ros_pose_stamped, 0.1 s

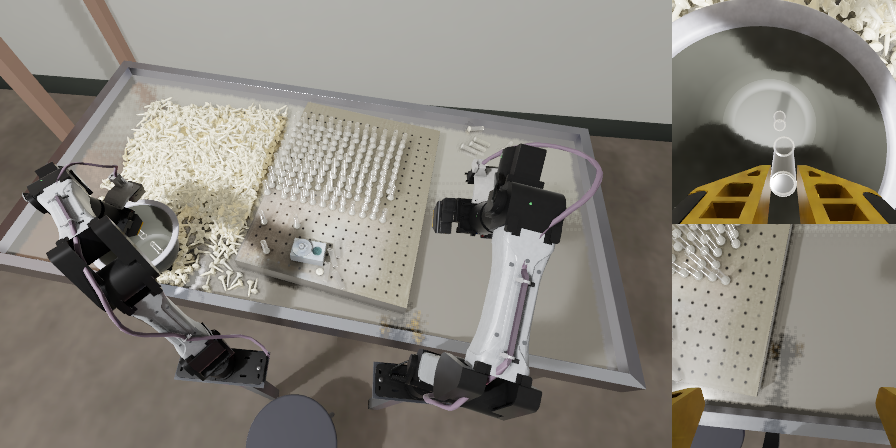R 272 -272 351, 45 0 -89, 1 -100 1, 94. L 287 499 169, 28 -10 -95, -24 -97 3, 12. Camera -103 -25 958, 49 2 -87, 8 -100 2
right_pose: {position: {x: 0.2719, y: -0.2720, z: 0.3508}, orientation: {x: 0.973, y: 0.005, z: 0.229, w: 0.003}}
right_gripper: {position: 0.0940}
left_pose: {position: {x: 0.2874, y: 0.4986, z: 0.1693}, orientation: {x: 0.981, y: -0.119, z: 0.147, w: 0.032}}
left_gripper: {position: 0.0124}

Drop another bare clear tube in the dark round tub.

right_pose: {position: {x: 0.2719, y: -0.2719, z: 0.3508}, orientation: {x: 0.973, y: 0.005, z: 0.230, w: 0.003}}
left_pose: {position: {x: 0.2878, y: 0.4984, z: 0.1732}, orientation: {x: 0.981, y: -0.119, z: 0.151, w: 0.026}}
left_gripper: {position: 0.0076}
